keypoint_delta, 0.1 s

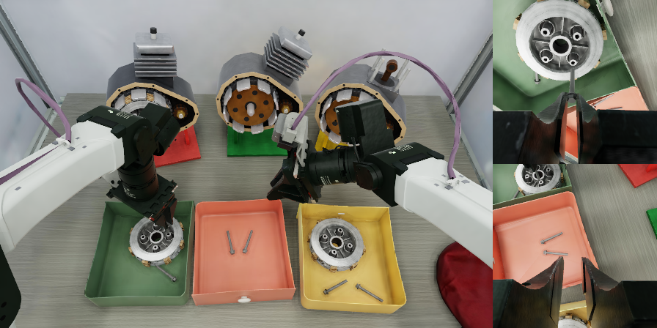R 55 539 353, -86 47 19, 22 1 98, 18. L -161 607 321, -12 99 8, 51 -1 86, 9. Camera 709, 0 80 60, 100 0 0

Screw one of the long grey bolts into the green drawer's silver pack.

R500500500499500496501500504 L499500501493500492503500508
